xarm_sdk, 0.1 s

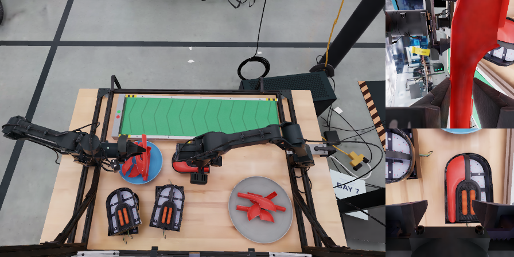R -47 -3 110, -3 21 -98, 100 -5 -4, 79. L -12 199 188, 8 -96 -28, 2 29 -96, 20. Camera -299 3 1034, 41 1 -91, 1 -100 0
right.set_servo_cartesian([-47.3, -3.0, 109.9, -177.8, -11.8, 86.5])
right.set_gripper_position(841)
left.set_servo_cartesian([-11.8, 198.6, 187.8, -106.5, 2.2, -176.1])
left.set_gripper_position(208)

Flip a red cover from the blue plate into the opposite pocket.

right.set_servo_cartesian([-47.2, -3.0, 109.7, -177.8, -11.9, 86.5])
right.set_gripper_position(846)
left.set_servo_cartesian([-11.5, 195.7, 188.7, -105.0, 6.4, -179.9])
left.set_gripper_position(158)
